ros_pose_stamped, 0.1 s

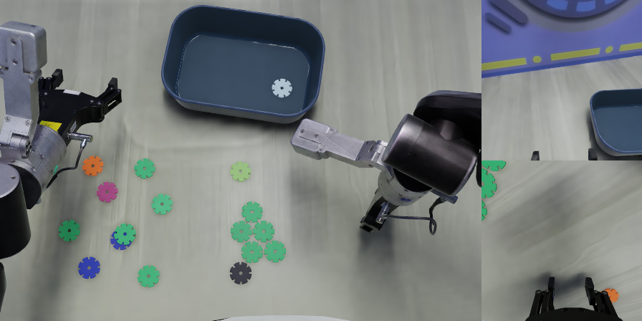R 315 -194 37, 0 0 -100, 87 -49 0, 43. L 462 216 156, 81 -14 -57, -17 -98 -1, 69. Camera 149 2 858, 28 0 -96, -1 -100 -1
right_pose: {position: {x: 0.3151, y: -0.1940, z: 0.0367}, orientation: {x: -0.864, y: -0.504, z: 0.001, w: 0.001}}
right_gripper: {position: 0.0432}
left_pose: {position: {x: 0.4623, y: 0.2159, z: 0.1565}, orientation: {x: 0.884, y: -0.079, z: 0.460, w: 0.037}}
left_gripper: {position: 0.0694}

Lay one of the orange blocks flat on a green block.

right_pose: {position: {x: 0.3300, y: -0.2228, z: 0.0377}, orientation: {x: -0.867, y: -0.499, z: -0.002, w: -0.001}}
right_gripper: {position: 0.0435}
